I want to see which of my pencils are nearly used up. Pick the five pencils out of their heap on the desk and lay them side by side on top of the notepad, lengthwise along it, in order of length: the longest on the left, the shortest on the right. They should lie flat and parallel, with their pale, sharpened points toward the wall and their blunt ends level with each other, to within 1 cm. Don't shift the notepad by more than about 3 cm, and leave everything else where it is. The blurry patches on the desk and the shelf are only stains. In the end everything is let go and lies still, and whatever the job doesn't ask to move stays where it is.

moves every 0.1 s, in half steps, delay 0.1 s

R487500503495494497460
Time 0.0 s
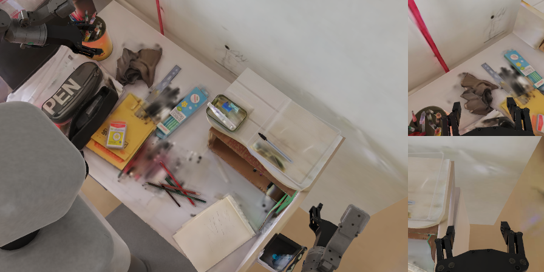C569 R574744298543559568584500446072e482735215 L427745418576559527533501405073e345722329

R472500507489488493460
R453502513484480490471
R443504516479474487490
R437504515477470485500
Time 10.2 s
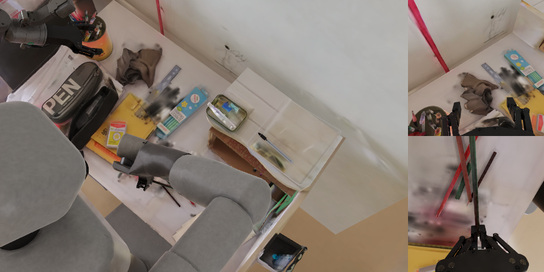C569 R461792331500600500464500407004e513683291 L427745418576559527533501405073e345722329

R524500491498530501497
R527500488498534501497
R528502487501536502497
R527502488500538503497
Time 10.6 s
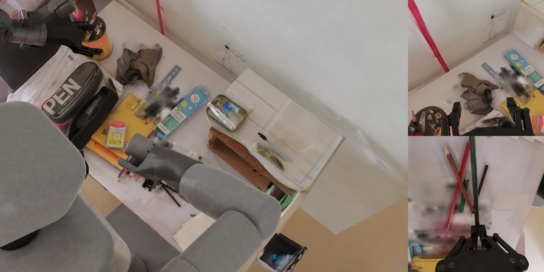C569 R467792330501600501445501417004e518688285 L427745418576559527533501405073e345722329

R527502486498540504497e521526462
R527502488500540503497e518510472
R535500492502536499497
R534500490502538499497
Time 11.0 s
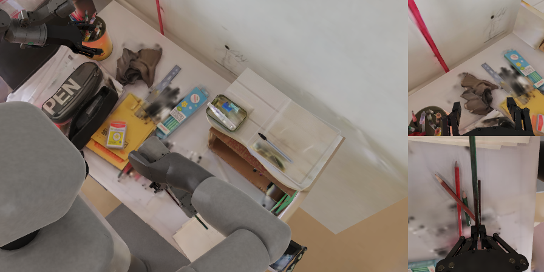C569 R473792328500600500423500436004e522694277 L427745418576559527533501405073e345722329

R531502487500538500497e517512468
R531502490501538502497e516496476
R535500492503538500497
R538500489500538500497
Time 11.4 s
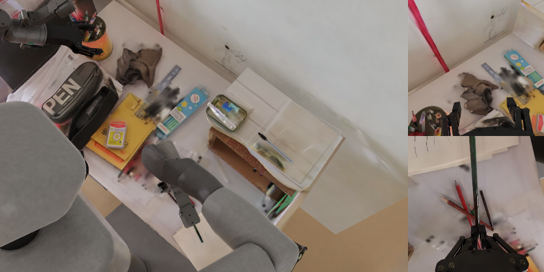C569 R480792325500600501408501460004e526696270 L427745418576559527533501405073e345722329

R534500490500538500497e518478488
R535502492502538499497e518472490
R545502489500536497497
R541504484499536498497
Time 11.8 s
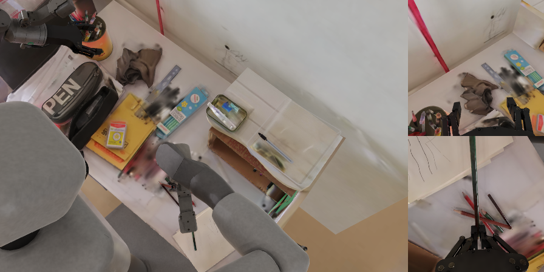C569 R487792324500600501401500488004e529694266 L427745418576559527533501405073e345722329

R537502485499538498497
R532500489500538500497
R534500490503538500497
R534502490503538500497
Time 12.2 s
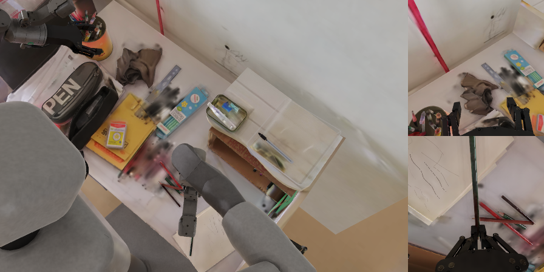C569 R494793321501600501401501515004e532693261 L427745418576559527533501405073e345722329

R534502488500538500497
R534500490500538500497
R536502491501538502497
R535502489501540502497
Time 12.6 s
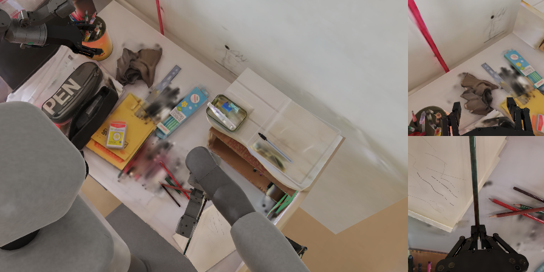C569 R501793319501600501409501542004e534694255 L427745418576559527533501405073e345722329

R537504488502540499497
R534506490502538499497e509492482
R532508489500538500497e507492486
R538510487499538498497
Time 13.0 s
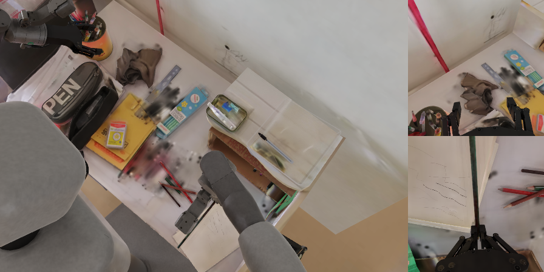C569 R508794317501600502425499566004e535694250 L427745418576559527533501405073e345722329

R533516486500534500497
R524518491501532502497
R515526493500520500497
R512534495500508500497
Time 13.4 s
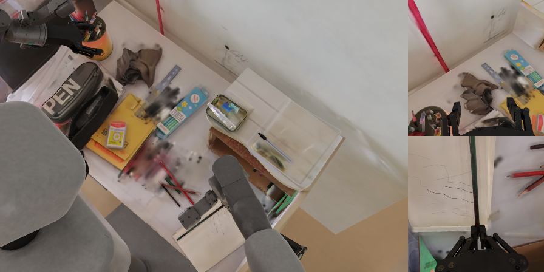C569 R514797315502600502442500582004e535695247 L427745418576559527533501405073e345722329

R503530497e497502513
R501526494e499498514
R502514496
R503508497
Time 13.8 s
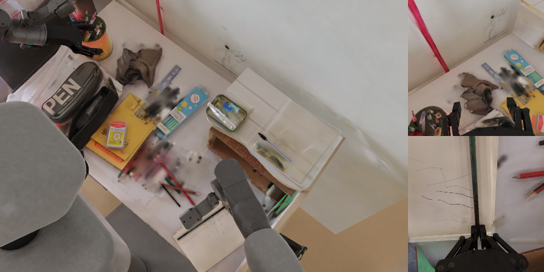C569 R515802315501600502444499583004e535696248 L427745418576559527533501405073e345722329

R502504499499500498514
R500502497499500498513
R501488494499500498509
R501476494
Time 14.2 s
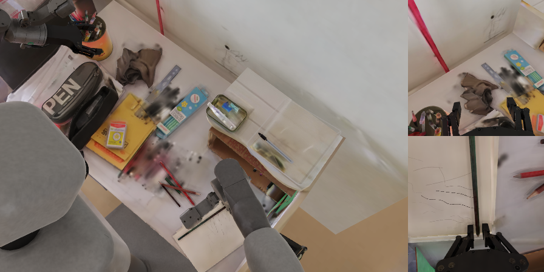C569 R515802315502600502444499583015e535695248 L427745418576559527533501405073e345722329

R502462499
R503452503
R504466507
R504486507e504486502
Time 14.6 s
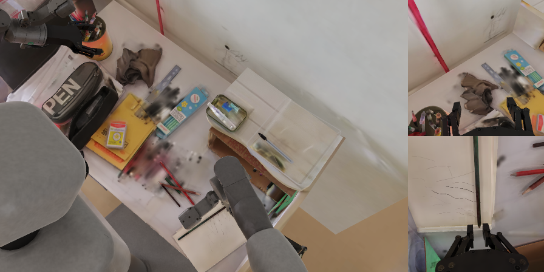C569 R514795314502600501444500583015e536692247 L427745418576559527533501405073e345722329

R501496502e503490503
R502500499
hold
hold
